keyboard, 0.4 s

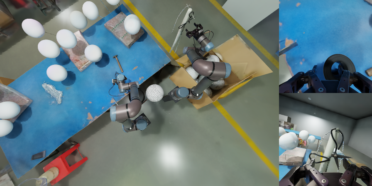R 481 1027 819, -48 16 86, 82 -25 51, 87. L -318 1385 302, -27 96 -2, -5 0 100, 66. Camera 1486, -4 99 13, 100 4 0

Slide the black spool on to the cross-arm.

L> a103 r28 s63 q8 l5 x1
